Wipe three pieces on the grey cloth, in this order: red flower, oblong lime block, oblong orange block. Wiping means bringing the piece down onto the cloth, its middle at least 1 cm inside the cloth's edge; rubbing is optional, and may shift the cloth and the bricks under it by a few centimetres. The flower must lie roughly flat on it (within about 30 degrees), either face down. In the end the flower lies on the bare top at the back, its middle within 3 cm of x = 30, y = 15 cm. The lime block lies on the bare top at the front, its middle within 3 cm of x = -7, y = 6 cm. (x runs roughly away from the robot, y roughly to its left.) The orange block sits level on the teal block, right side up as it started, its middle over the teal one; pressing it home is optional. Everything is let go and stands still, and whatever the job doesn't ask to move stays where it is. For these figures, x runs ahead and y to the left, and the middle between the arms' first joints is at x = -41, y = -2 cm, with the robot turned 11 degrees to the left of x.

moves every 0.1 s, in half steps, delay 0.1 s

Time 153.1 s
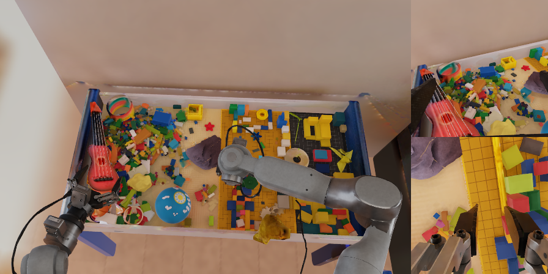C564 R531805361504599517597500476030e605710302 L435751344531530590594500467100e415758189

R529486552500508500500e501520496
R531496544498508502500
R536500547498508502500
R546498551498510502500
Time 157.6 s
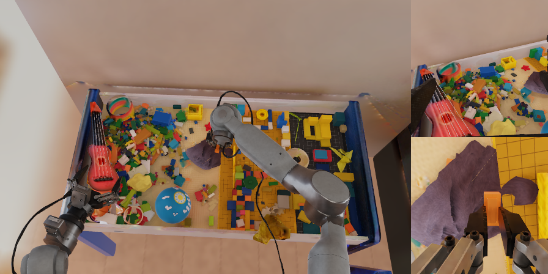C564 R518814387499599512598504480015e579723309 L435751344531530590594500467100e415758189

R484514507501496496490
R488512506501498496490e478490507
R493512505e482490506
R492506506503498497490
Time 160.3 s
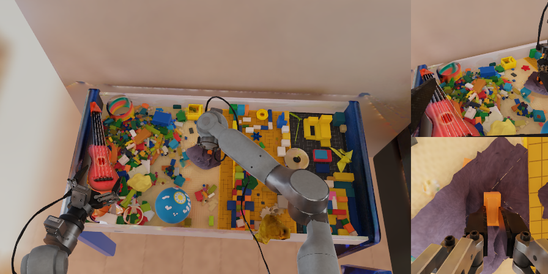C564 R513822389502599514599500483015e570724310 L435751344531530590594500467100e415758189

R497500495
R497480495
R497460495
R480452481502494500490
R463452465502488502490
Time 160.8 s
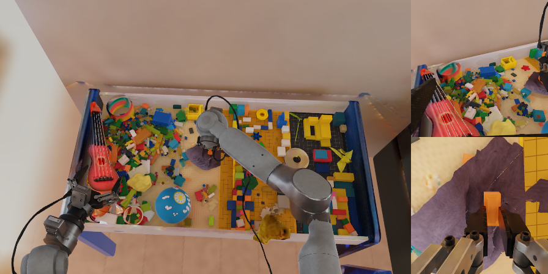C564 R512817387503599514599499484015e572723310 L435751344531530590594500467100e415758189

R462470467502490502490
R463478465502488500490
R459482454500484500490
R455482453500482500490
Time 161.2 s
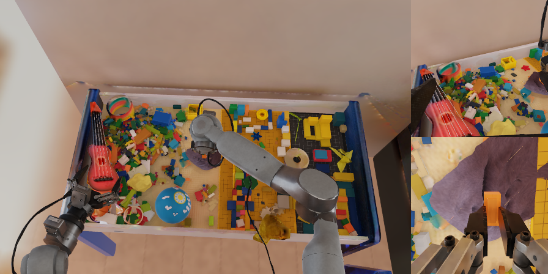C564 R505813378501599514600500493015e575722310 L435751344531530590594500467100e415758189

R454484450502482500490
R455484447502482500490e505484505
R458486451500482500490e501480506
R461486456500482500490
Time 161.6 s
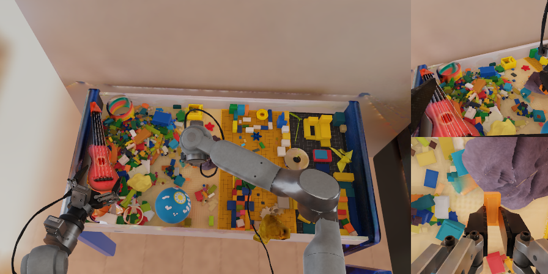C564 R496810368499599514600500505015e575721310 L435751344531530590594500467100e415758189

R462488459502484500490
R464490459502486500490
R471492467500488500490
R484494482500494500490
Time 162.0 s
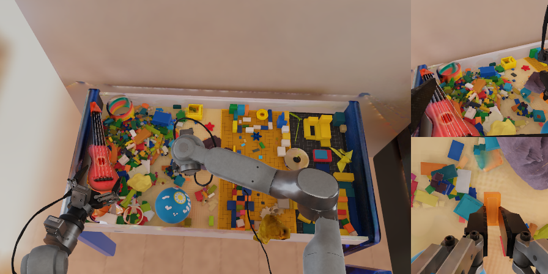C564 R490809361498599514599500514015e574719311 L435751344531530590594500467100e415758189

R489500487500494500490e495484505
R489504487500494500490e495484505
R488504489502494500490
R488504489502494500490
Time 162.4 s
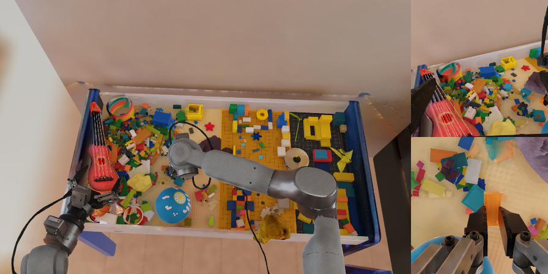C564 R487810358497599514598501518015e573718311 L435751344531530590594500467100e415758189

R490506490500494500490
R489506487500494500490
R491506488
R492506490500496500490
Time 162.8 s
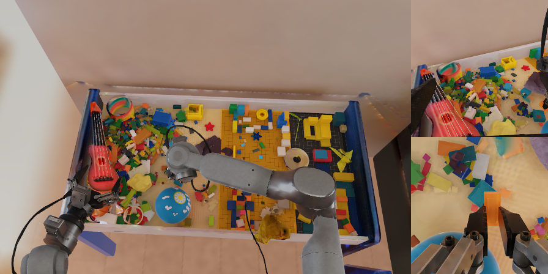C564 R486811356497599514598500521015e573718312 L435751344531530590594500467100e415758189

R493504494
R497500497e497490503
Re500490502
R502498502
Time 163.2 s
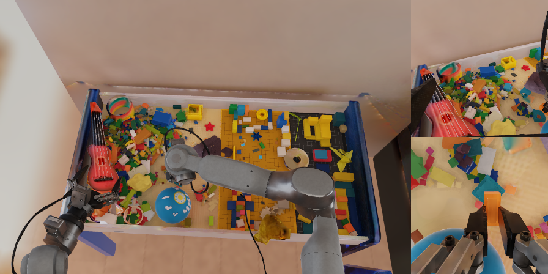C564 R485812355496599513597500522015e572718312 L435751344531530590594500467100e415758189

hold
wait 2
R493516511
R489536522500498498490
R495542513
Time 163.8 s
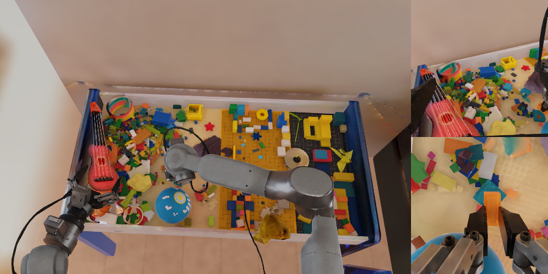C564 R483814357496599514597500523015e571718312 L435751344531530590594500467100e415758189

R503534503
R504518501500500500514
R502508498500500500509
R502502498500500500508
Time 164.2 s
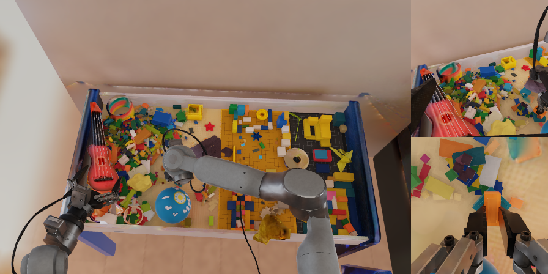C564 R483818358497599514597500523023e568720311 L435751344531530590594500467100e415758189

hold
hold
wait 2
R500476498
R500450498
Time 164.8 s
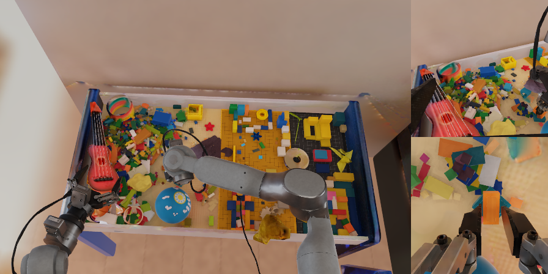C564 R484817357497599514597499523024e569719312 L435751344531530590594500467100e415758189

R496420501500500502536
R496406501500500502536
R498410502502498500540
R496418501502498500539
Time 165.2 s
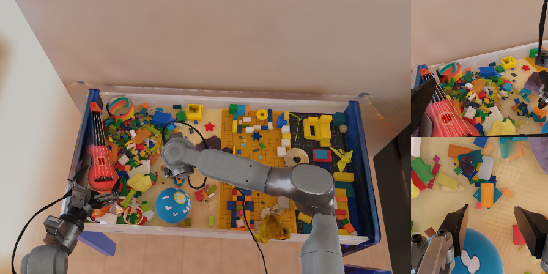C564 R484800357497599514597500523067e571712313 L435751344531530590594500467100e415758189

R496452499502498500528
R498480502502498500516
hold
hold
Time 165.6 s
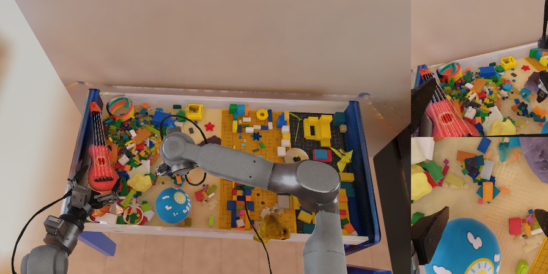C564 R484796357497599514597500524089e572709313 L435751344531530590594500467100e415758189

hold
hold
hold
hold
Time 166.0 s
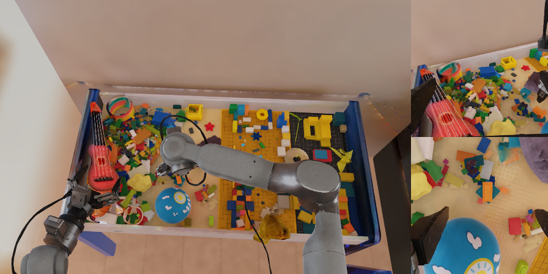C564 R484796357497599514597500524089e572709313 L435751344531530590594500467100e415758189

hold
hold
hold
hold
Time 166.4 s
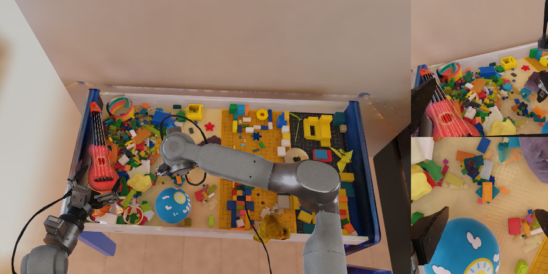C564 R484796357497599514597500524089e572709313 L435751344531530590594500467100e415758189

hold
hold
hold
hold
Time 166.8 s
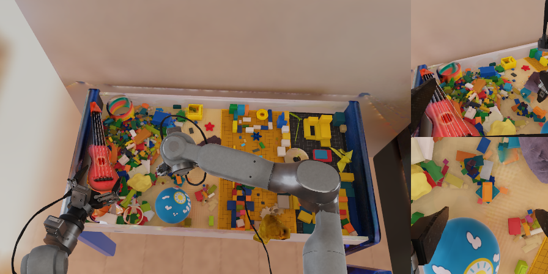C564 R484796357497599514597500524089e572709313 L435751344531530590594500467100e415758189

done
